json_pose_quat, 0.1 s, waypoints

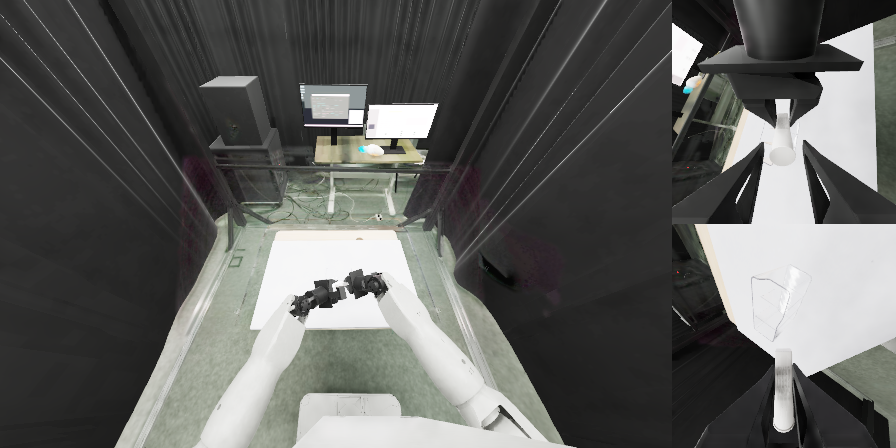R 526 23 172, 38 52 -77, -80 -23 -55, 20. L 498 63 194, 56 -61 -56, -80 -23 -55, 45. Base. Camera 158 60 934, 69 1 -73, 1 -100 -1
{"right": {"position": [0.526, 0.023, 0.172], "rotation": [0.341, -0.784, 0.519, -0.014], "gripper": 0.020}, "left": {"position": [0.498, 0.063, 0.194], "rotation": [0.021, 0.629, -0.622, 0.466], "gripper": 0.045}, "base": [0.000, 0.000, 0.000]}

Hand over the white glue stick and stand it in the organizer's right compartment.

{"right": {"rotation": [0.339, -0.783, 0.521, -0.017], "gripper": 0.013}, "left": {"position": [0.499, 0.062, 0.193], "rotation": [0.021, 0.629, -0.622, 0.467], "gripper": 0.038}}
